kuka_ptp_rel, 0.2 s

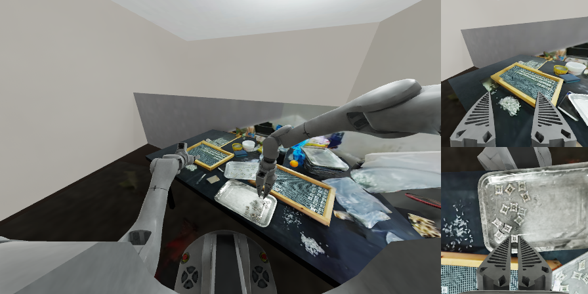R joints 20 -34 -138 -81 12 13 53, 281 -216 17, 0 0 -100, 63 78 0, 17. L joints 68 0 0 -102 0 54 0, 511 231 139, 90 0 -44, 0 -100 0, 119. Base. Camera -242 23 595, 89 0 -45, 0 -100 0

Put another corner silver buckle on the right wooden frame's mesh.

R: PTP_REL {A1 0.33, A2 -0.08, A3 0.00, A4 -0.33, A5 0.16, A6 -0.05, A7 0.27}
R: GRIP(11.7)
